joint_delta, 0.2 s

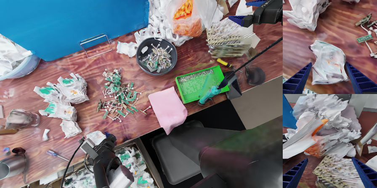R joints 0 -48 -12 -127 -50 59 -84, 441 -308 241, 79 23 -57, 28 -96 -1, 103. L joints 40 15 19 -116 31 38 91, 183 463 18, 60 25 -76, 38 -93 0, 83. Camera 184 236 713, 18 -8 -98, -39 -92 0

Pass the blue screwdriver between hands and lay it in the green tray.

L510500506475501516493501
